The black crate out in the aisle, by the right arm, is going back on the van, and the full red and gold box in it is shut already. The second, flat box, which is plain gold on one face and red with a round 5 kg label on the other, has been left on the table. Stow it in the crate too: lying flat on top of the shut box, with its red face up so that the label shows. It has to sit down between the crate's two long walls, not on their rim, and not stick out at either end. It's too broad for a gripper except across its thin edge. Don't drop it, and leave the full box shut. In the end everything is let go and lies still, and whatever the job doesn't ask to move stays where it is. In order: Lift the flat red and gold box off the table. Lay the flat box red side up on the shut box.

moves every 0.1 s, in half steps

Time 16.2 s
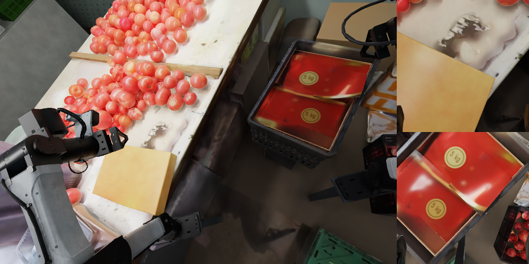C561 R582611342489590543598502521098 L392610299490589544598500522098

R476510485498500508500 L481508497498492499500
R450520470497500514500 L463516493498486499500
R412534445494500527500 L431532489497472496500
R382534428495502538500 L410544489497464496500
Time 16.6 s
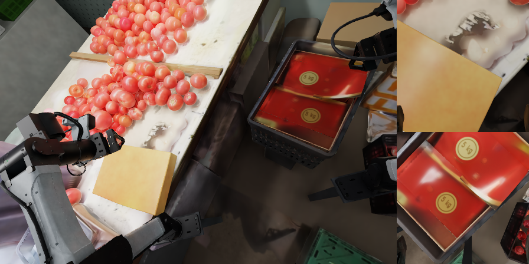C561 R574617336483591539597508523098 L385613297487590541595500531098

R367536422496506545500 L400548491498460495500
R362536426495510550500 L396550493498460495500
R361538433494512552500 L395548495500458496500
R363536438492516552500 L395550495499458497500
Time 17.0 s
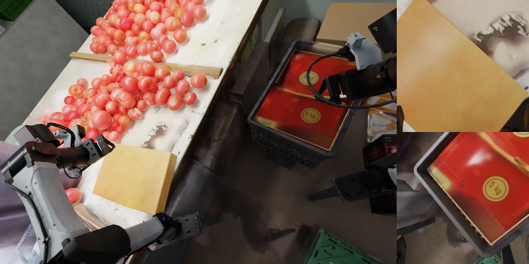C561 R553626321464587534592528526098 L369622294482592535586498551098

R360534443491518554500 L394552494499458497500
R360532448492520555500 L393552491499456497500
R360530452492522555500 L392554489498454499500
R357526458494524556500 L393556487498454499500
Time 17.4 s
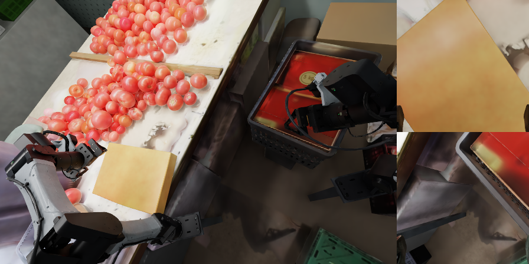C561 R531637306447580527584548525098 L354630292478593529573496568098

R352520462493524558500 L396560486498454499500
R349518463495524559500 L394562485496452498500
R346516465494524561500 L394564485496452500500
R341512465493522562500 L394564485496452500500
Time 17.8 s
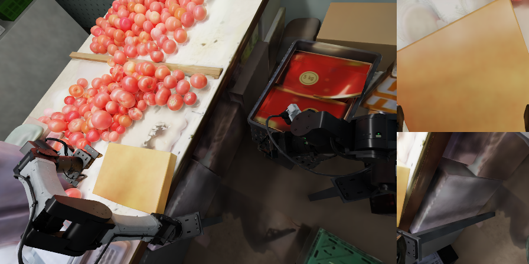C561 R510648295433571524575564519098 L339643290477595520556496583098

R338508466494522565500 L392556484498450504500
R337502465495520568500 L391552486500450504500
R335498464493518571500 L400552486499452506500
R335494464492516573500 L407554487498454504500
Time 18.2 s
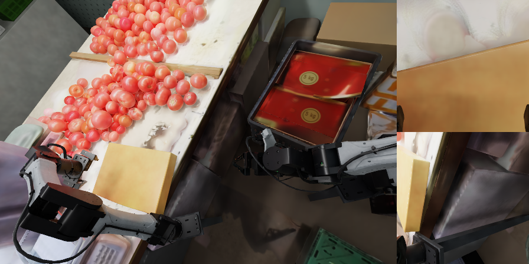C561 R488660286422558524562578513098 L325654288475596512536497593098

R334490466491514575500 L423550487498460504500
R335486464491512575500 L432542487498464504500
R326474468490512577500 L446530486497470505500
R323466469488510580500 L456522489497476505500
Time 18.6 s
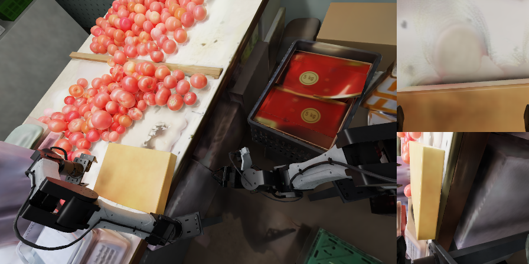C561 R464672279412540524543590509098 L317661287474596507522498598098

R337470476488508576500 L466512491497482505500
R357482483490508568500 L475504491498488504500
R383486493491506557500 L480500491498490504500
R402488499491506550500 L482498492498492504500
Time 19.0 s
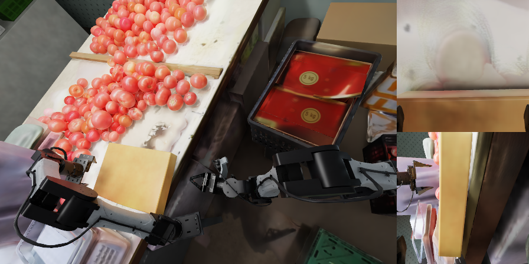C561 R441676276405516525518598504098 L316662287473596507518498598098

R429488504492504539500 L484500491498494504500
R445490509494504531500 L486502492496494503500
R470490509496504520500 L489502491
R485488503497502514500 L494502494
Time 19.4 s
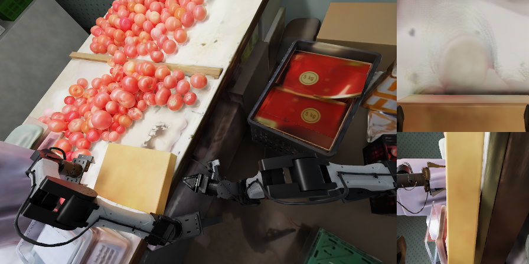C561 R433677276403505525506600501098 L314662286472596505516499599098

R495488504499502511500 L499502497
R495490504500502509500
R495494504499502506500
R495496504499502506500
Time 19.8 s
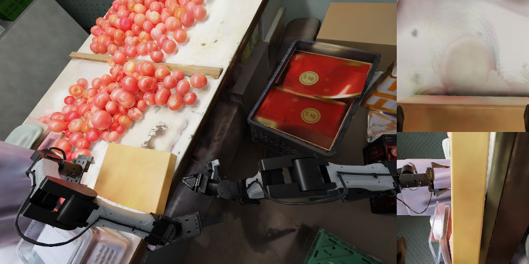C561 R432675276403503525503600501098 L313662286472596504515500599098

R497498505
R500500504
R500502504
hold
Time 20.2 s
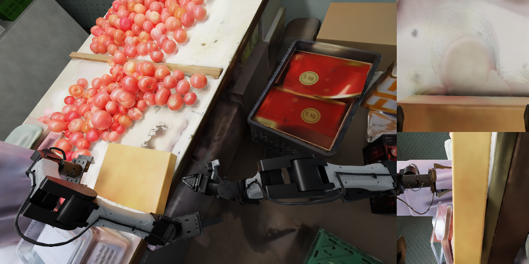C561 R432675276403501526502600501098 L313662286472596504515500599098

hold
hold
hold
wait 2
R493502501 L485526503500504500500
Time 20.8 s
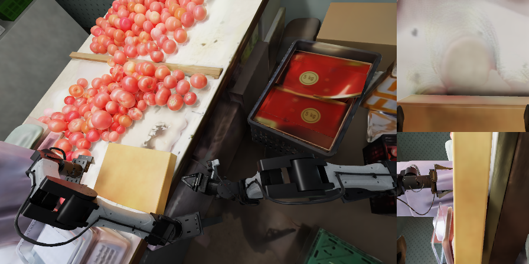C561 R432675277403501526501600501098 L314663286472596504515500599098

R485502503 L469550506
R482504504 L463560509502506501500
R478508506 L474570506504506502500
R476514507501500494500 L484568507504506505500
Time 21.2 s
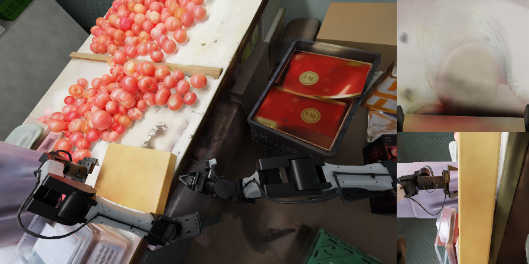C561 R429674278404499527499600500098 L310673286474596503515501599098

R472516505501498494500 L514546508506504506500
R472518505500498491500 L539530508505502503500
R470520504500498491500 L556510510505500503500
R470520504500498491500 L578500504503496499500
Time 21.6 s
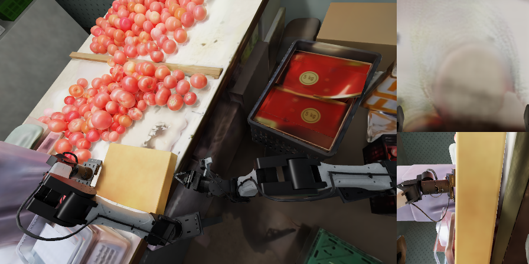C561 R424674280404498528498600500098 L312677285468595504515501599098

R471520502500496491500 L588502505501496494500
R477522501500496491500 L583504507502496492500
R480520498500496491500 L573506504502496492500
R487518495501494494500 L558508502502496492500
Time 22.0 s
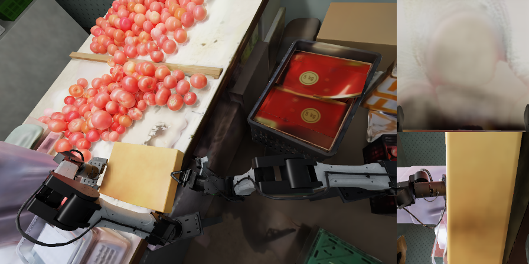C561 R421675281404499529499600500098 L320676286467594504513501599098

R488518493501494494500 L555508500500496491500
R489516494501494494500 L555508500501498489500
R489514496501496494500 L557508500501498489500
R489512496501496494500 L557508500501498489500
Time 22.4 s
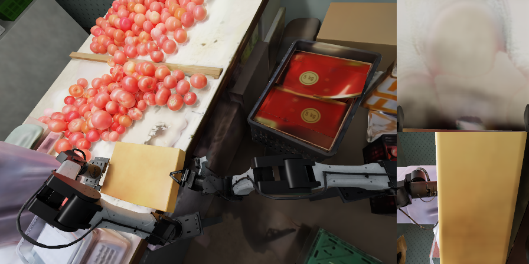C561 R419675281404499528499600500098 L322676286466594503512501599098

R489512496501496494500 L557508500501500489500
R489512496501496494500 L557508500501500489500
R491514495501496494500 L556508499501500489500
R494514494501496494500 L550508500501500489500
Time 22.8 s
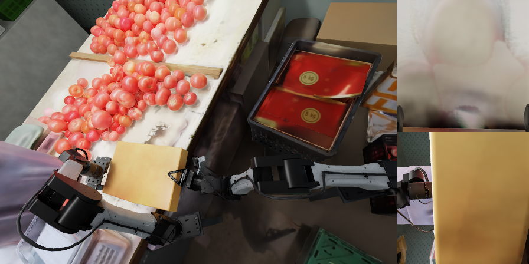C561 R418675282404499529499600500098 L325676286466594503511501599098

R497514494501496494500 L544510499501500489500
R497514494501494494500 L539510499501500489500
R497512494501494494500 L539510499501502489500
R497510494500496496500 L539510499501502489500
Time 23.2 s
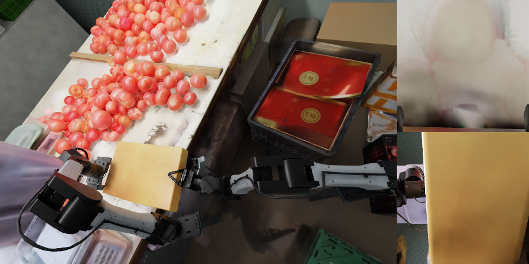C561 R417676281404501527501600501098 L325676286466594503510501599098

R498506495 L539508499501502489500
R499502497 L535510499500502488500
L529512498500500488500
L523512496499500490500
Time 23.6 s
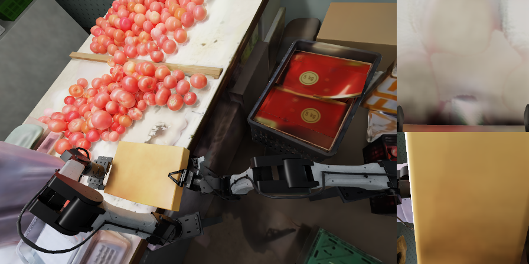C561 R417677281404502527502600501098 L328676287467594503510500599098

L520512497499500490500
L517510498500502491500
L515510497499502493500
L513510498499502493500
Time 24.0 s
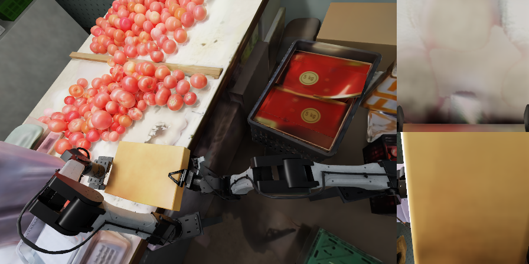C561 R417677281404502526502600501098 L329676287468595504510500599098

L511510497498502495500
L508510498
L508510498
L508510498
L508510498
L508510498
L508510498
L508510498
L508510498
L508510498
L508510498
R495500497500500500460 L508510498
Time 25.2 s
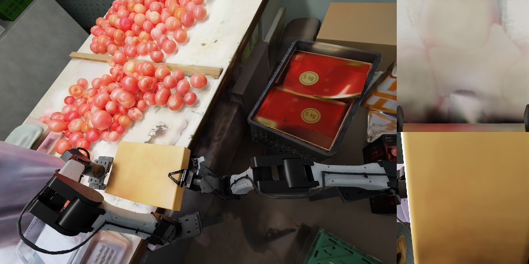C561 R417677281404502526502600501089 L329676287468595504511499599098

R489498496500500500460 L508510498
R482498495500500500460 L508510498
R484502496500500500471 L508510498
R489500499500500500479 L508510498
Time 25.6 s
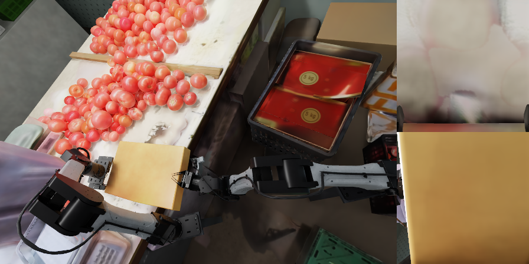C561 R416677281404502527502600501046 L329675287468595504511499599098

R489500499500500500484 L509510496
R491500500500500500484 L509510496
R491500500500500500484 L509510496
R491498500 L509510496498500495500
R492498498 L509510496498500495500
R492498498 L509510496
R491498500 L509510496498500495500
R492498498 L509510496498500495500
R492498498 L509510496498500495500
R492498498 L509510496497500494500
R492498498 L509510496497500494500
R492498498 L509510496497500494500
R505470503 L486478497497500494500
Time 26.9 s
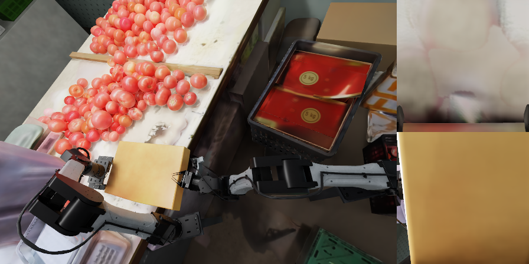C561 R416677281404502527502600500046 L329675287468595504511499599098

R520444509500502500490 L464446499497500494500
R535420515500504500490 L451410498
R545398518 L431382496
R547384522501506503490 L419360490500500516500
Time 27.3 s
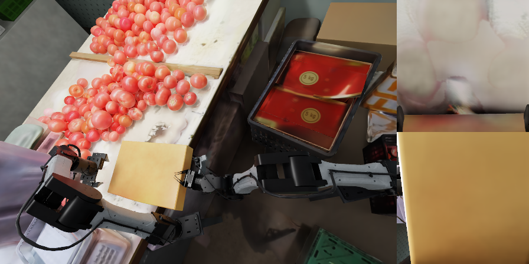C561 R422673281404507527507600500046 L328665289480598505511498599098

R550372530502506508490 L422354484498500520500
R553362536502508513490 L435358480497500519500
R555352542502508517490 L443360480495502518500
R537366532504508523490 L451402477493502517500
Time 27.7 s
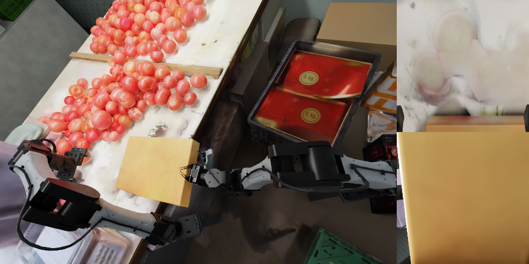C561 R430667285405514529514599499046 L324645289479598506511496599098

R516378520504506525490 L457440479493500517500
R501388510502504529490 L461474479493500517500
R500392504502502529490 L453480486496500520500
R500390504501502530490 L442474493497500526500
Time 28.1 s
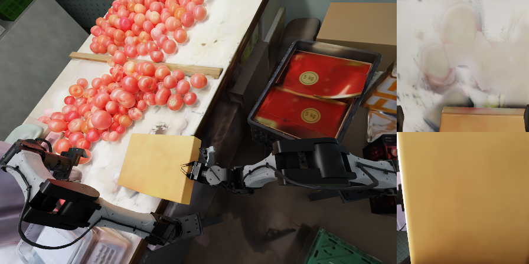C561 R432666287406515530516599500046 L326643287483598504511498599098

R500390504501502530490 L439474494499500527500
R500394504501502530490 L441474495499500527500
R498402504502502529490 L449474497500498525500
R498422504502502526490 L462480502501500519500
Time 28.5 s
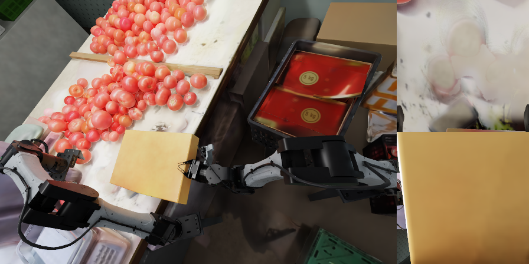C561 R431657287405509531509600500046 L321641285476597503512500599098

R498450504501502519490 L474486506502500513500
R499478502500500512490 L485492506502500508500
R500494500 L494498503
hold
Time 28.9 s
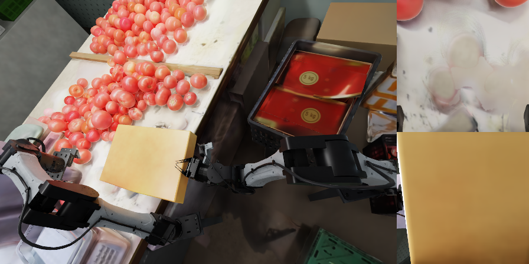C561 R431652287405502531502600501046 L318640286471596504512500599098

R500504500 L504502500
R500508500 L505502498
R500510500 L505504498
R500510500 L505504498
R500510500 L505502498
R500510500 L505504498
R500510500 L505502498
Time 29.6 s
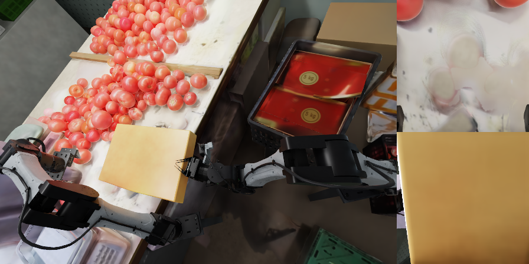C561 R431651288405501532502600501046 L318640286471596504512500599098

R500510500 L504502500
R500508500
R498508499
R499508497
R499506497
R506490501510506494490
R515472506520512488490
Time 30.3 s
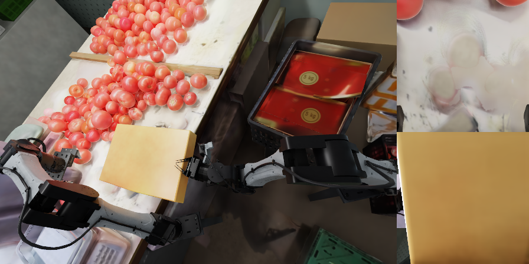C561 R432652288405502532503600503046 L318640286471596503512500599098

R532444513537524479490
R547410523549534472490
R558380527557538467490
R564368529560540467490
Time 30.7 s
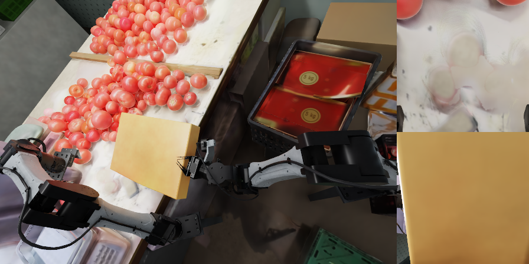C561 R437642291410505544517596524046 L318640286472596504512500599098

R574384532559540459490
R581412535558542449490
R588442539555542437490
R592458539552542430490
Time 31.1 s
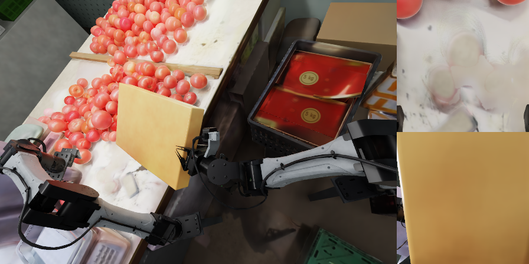C561 R448623296420504560537582543046 L318640286472596504512500599098

R599464541549542427490
R604464539548540426490
R608464541544538424490
R612464541541538422490
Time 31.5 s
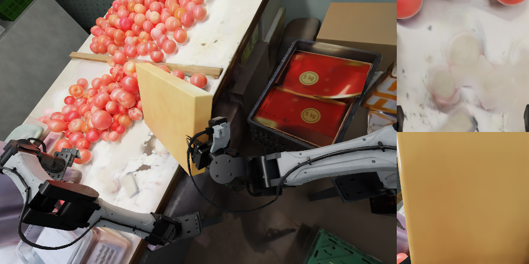C561 R461615301434511574566557550046 L318640286472596504512500599098

R617470544537538420490
R621472546535538419490
R624474548533536420490
R626476549531536419490
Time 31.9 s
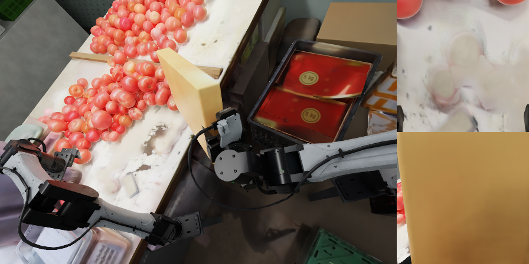C561 R475611306448518584585524547046 L318640286472596504512500599098

R632482555527538417490
R637486557526538416490
R643496556524538415490
R646504555523536412490
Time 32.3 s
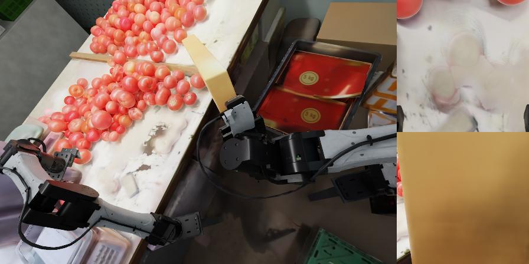C561 R489610313465524591592492537046 L318640286472596504512500599098

R645510552520536410490
R645512552518536409490
R646518551517534407490
R647520549516532408490
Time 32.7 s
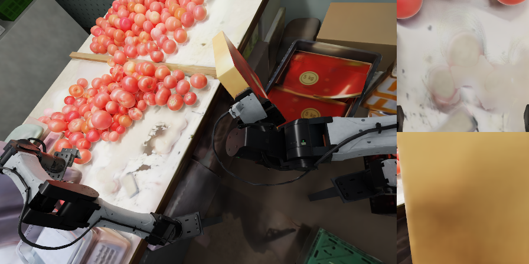C561 R503616321485532593588461528046 L318640286472596504512500599098

R646522546515530406490
R647530544515530403490
R642540541510528398490
R640552540505526391490
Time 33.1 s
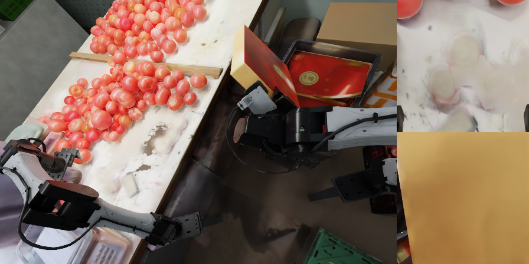C561 R517621328503534594577440519046 L318640286472596504512500599098

R639572538497526384490
R622572535496522386490
R604564527494516394490
R594554524491514399490
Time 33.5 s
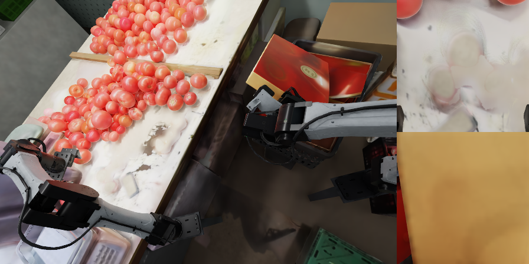C561 R530637335526538589553418519046 L318640286472596504512500599098

R582538518494510408490
R575532514493508414490
R569522508492506423490
R564514503491504429490
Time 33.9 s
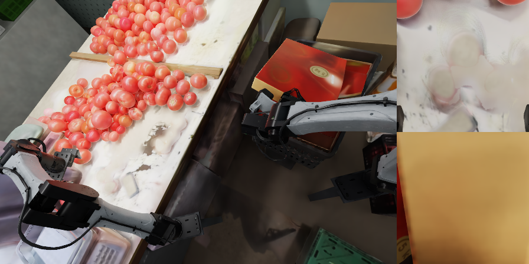C561 R534645339538536585538410521045 L318640286472596504512500599098

R554498498495502438490
R550492491493500442490
R547490489494498444490
R547488489493498446490
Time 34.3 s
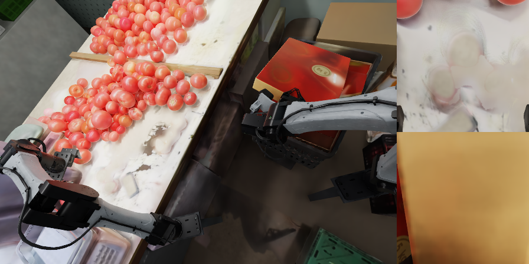C561 R535646339540534585535409520045 L318640286472596504512500599098

R547486489492498448490
R547486489492498448490
R545486488494498449490
R543486487494498453490
R541484488494498458490
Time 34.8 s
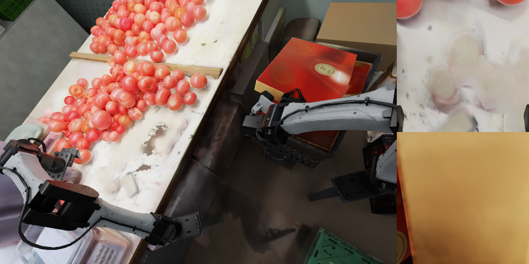C561 R537647339543531585526406521045 L318640286472596504512500599098

R534480489494498465490
R527480492495500472490
R522482494496500477490
R516484495498498483490
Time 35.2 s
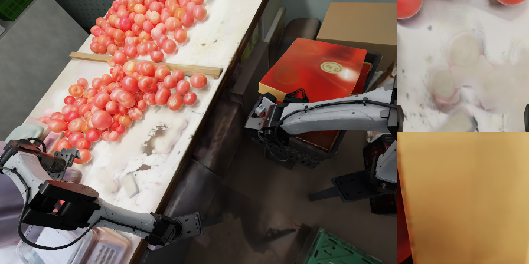C561 R540646338546530584518405524045 L318640286472596504512500599098

R508484498501498489490
R505486498502498492490
R503490499
R501492498
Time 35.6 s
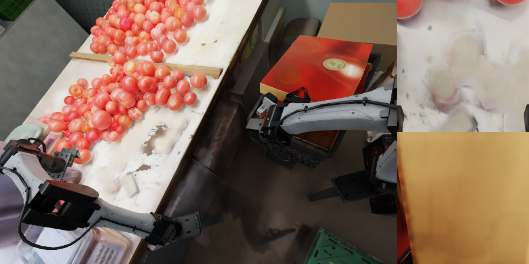C561 R541645338547527584512404524045 L318640286472596504512500599098

R498496499
hold
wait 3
R495520502
R492538502
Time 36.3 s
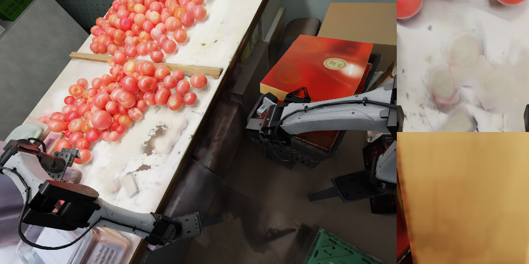C561 R541645338547527584513404523045 L318640286472596504512500599098

R490550501
R493558501
R498556499
R501548498
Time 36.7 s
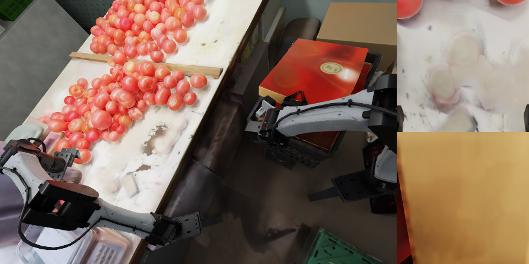C561 R540650338547527584513404523045 L318640286472596504512500599098

R501542498
R501536498
R501536498
R501536498
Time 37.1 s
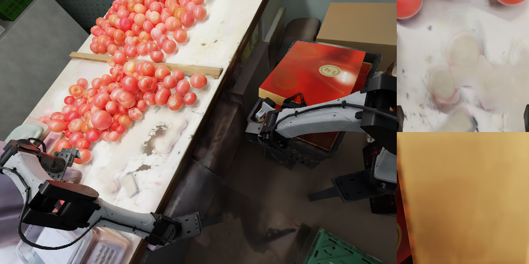C561 R540653338546527585514404522045 L318640286472596504512500599098

R501538498
R501538498
R504532497
R504524497
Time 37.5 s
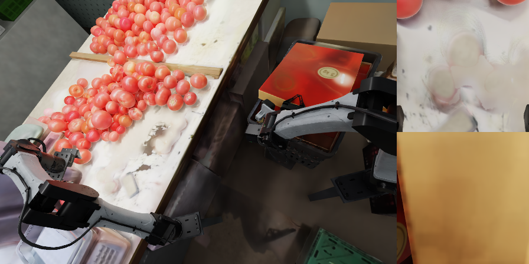C561 R540656339546527585514404522045 L318640286472596504512500599098

R504520497
R504520497
R504518497
R504518497
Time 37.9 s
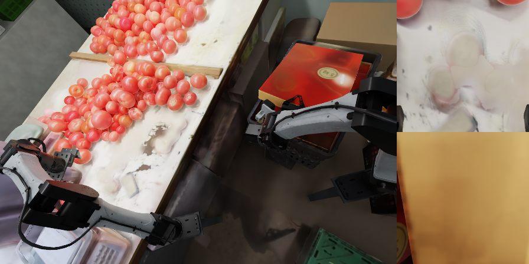C561 R540656339546527585515404522045 L318640286472596504512500599098

R504516497
R504512497
R504510497
R502508496
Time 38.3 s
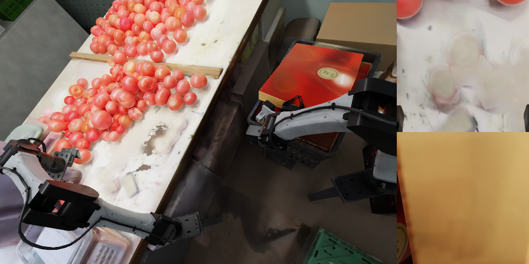C561 R540657339546525585513403522045 L318640286472596504512500599098

R502506496
R502506496
R502506496
R502506496
R502506496
R502504496
R502504496
R502504496
R502504496
R501504498
R501504498
R504522500484500509540
R509538505472500519540
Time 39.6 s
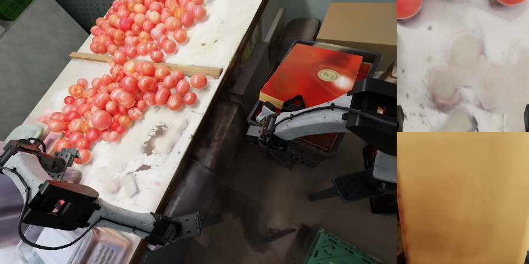C561 R541660338546528584511404526071 L318640286472596504512500599098

R508550507460500531539
R495544513459502541514
R483544514459500546507
R476548510460498544500
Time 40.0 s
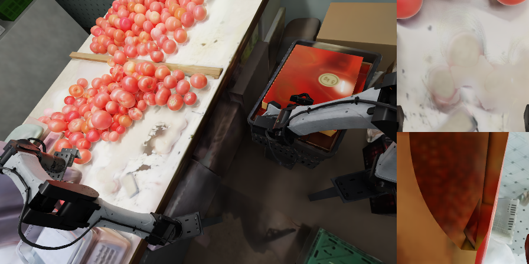C561 R545667338544550574522413545097 L318640286472596504512500599098

R471548502461498542500
R466542500462498543500
R463530493465500542500
R459520487470500543500
